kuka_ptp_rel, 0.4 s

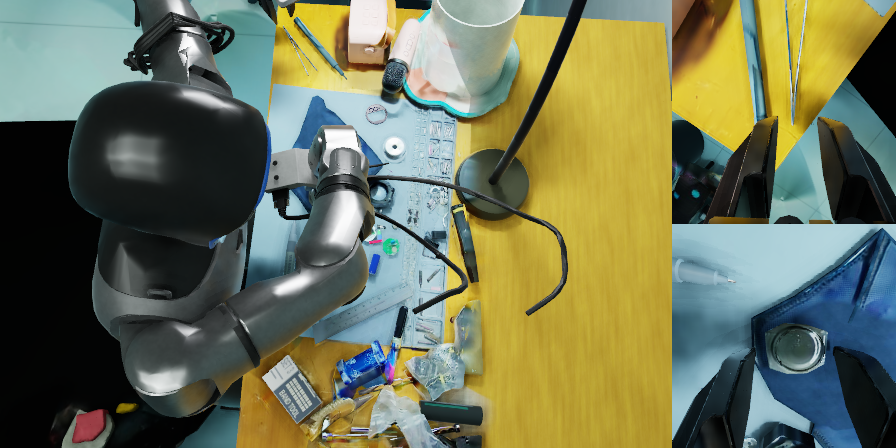R joints -108 20 106 35 19 -12 60, 122 140 22, -16 -3 -99, -17 99 0, 44. L joints 44 77 24 49 -30 -42 -73, 45 417 50, 20 -29 -94, -82 -57 0, 22. Camera 165 -155 915, -2 27 -96, 100 6 0

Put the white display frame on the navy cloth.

R: PTP_REL {A1 -5.15, A2 -3.67, A3 -3.83, A4 -6.39, A5 2.39, A6 2.72, A7 1.73}
R: GRIP(33.9)
L: GRIP(23.0)
